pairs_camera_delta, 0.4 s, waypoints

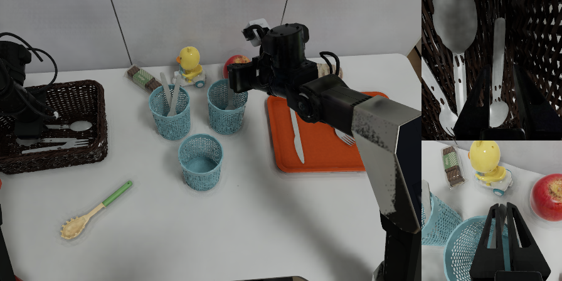R 48 -161 681, -56 -35 75, 82 -37 44, 7. L -398 -41 746, -8 28 96, -4 -96 27, 21. Camera 661, 0 -49 -87

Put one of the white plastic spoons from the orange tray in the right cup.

R: position x=-2 y=-3 z=-6 rotation rx=+0.7 ry=-0.9 rz=-0.1 grip=-7 | L: position x=+0 y=+0 z=+0 rotation rx=-0.1 ry=+0.0 rz=+0.1 grip=-1
